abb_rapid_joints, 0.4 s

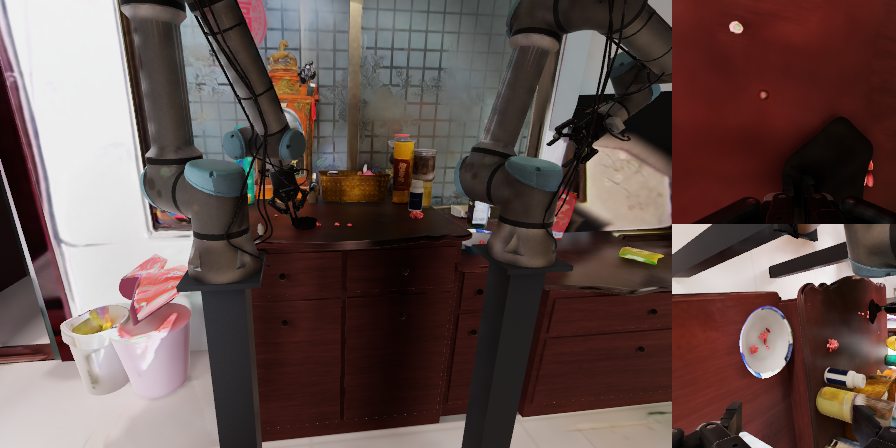R joints 16 -73 91 -63 -70 -70, 322 -667 324, 15 73 -67, 15 65 74, 88. L joints 49 -91 149 -158 -99 131, 322 195 133, 3 -22 -97, 13 -97 22, 9. Camera -715 199 445, 95 -13 -30, -13 -99 1
T_ROB_R: MoveAbsJ [16.0,-73.0,90.7,-63.2,-69.9,-70.2], vmax, fine, tool0;
T_ROB_R: g_MoveTo 87.6;
T_ROB_L: MoveAbsJ [49.2,-90.6,148.9,-158.0,-98.5,130.8], vmax, fine, tool0;
T_ROB_L: g_MoveTo 9.2;

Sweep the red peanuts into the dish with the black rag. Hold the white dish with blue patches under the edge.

T_ROB_L: MoveAbsJ [43.8,-89.3,148.1,-159.6,-97.1,122.9], vmax, fine, tool0;
T_ROB_L: g_MoveTo 0.1;
